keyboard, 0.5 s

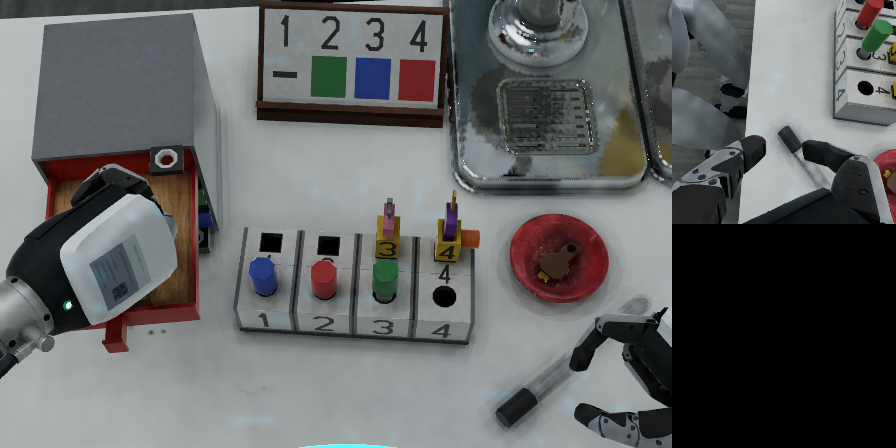R 186 712 233, -69 72 4, -4 -10 99, 28, tips 11 111 169, 7 159 176, -1 112 105, -22 117 102, -41 128 102. L -218 683 377, -29 72 63, 90 0 43, 40, tips 13 106 164, 20 168 177, 17 111 102, 38 117 97, 57 126 94. Camera 843, -2 88 48, 100 3 0

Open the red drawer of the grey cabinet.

R> z5 L> a1 f22 s2 z8
